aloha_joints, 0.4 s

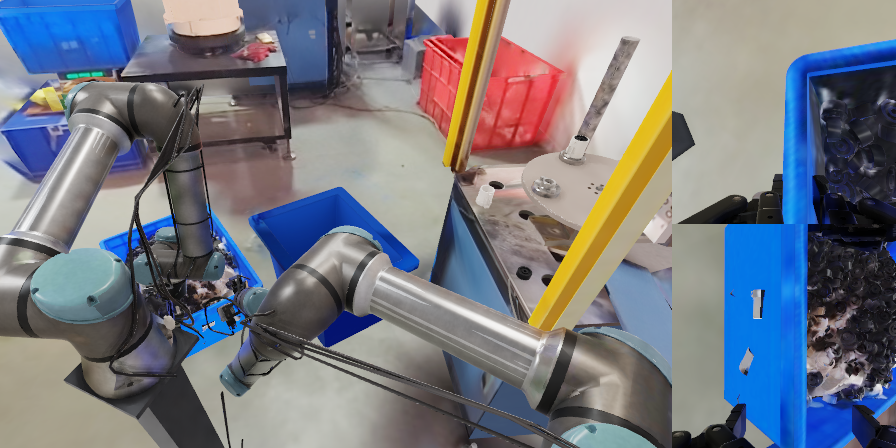R joints -14 -185 -59 18 76 105, 388 437 255, 39 60 -70, 40 58 71, 87. L joints 109 -16 120 -174 -86 53, 248 587 214, -35 -4 -93, 53 81 -24, 27. Camera -193 -134 1236, 69 29 -66, 38 -92 0
[1.895, -0.278, 2.091, -3.030, -1.496, 0.931, 0.30, -0.237, -3.230, -1.032, 0.307, 1.326, 1.834, 0.99]

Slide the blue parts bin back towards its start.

[1.901, -0.281, 2.083, -3.036, -1.490, 0.935, 0.00, -0.248, -3.290, -0.913, 0.242, 1.341, 1.824, 0.68]
